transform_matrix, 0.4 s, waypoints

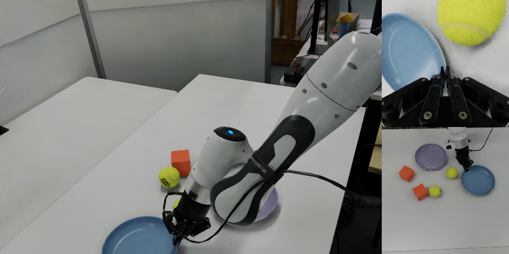R 512 331 23, 29 33 -90, -59 -68 -44, 6. Camera 46 716 760, 58 -60 -55, -76 -65 -9
matrix: 0.757 -0.586 0.289 0.512 -0.654 -0.681 0.329 0.331 0.004 -0.438 -0.899 0.023; gripper: 0.006

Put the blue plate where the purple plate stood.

matrix: 0.763 -0.585 0.276 0.510 -0.647 -0.689 0.326 0.331 0.000 -0.427 -0.904 0.025; gripper: 0.034
